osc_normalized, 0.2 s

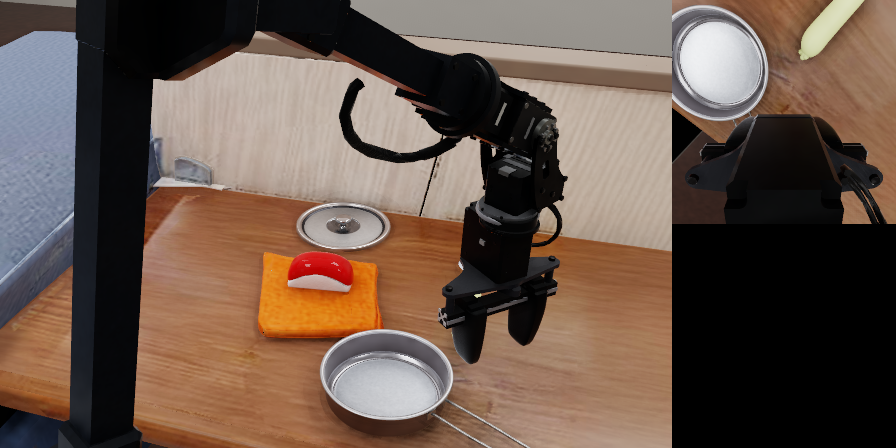R 270 -159 68, -4 -1 -100, 70 -72 -2, 44. Camera -180 -172 419, 83 26 -50, 30 -95 0

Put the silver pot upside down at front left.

[-0.123, -0.035, -0.014, 0.009, -0.006, 0.206, -0.59]
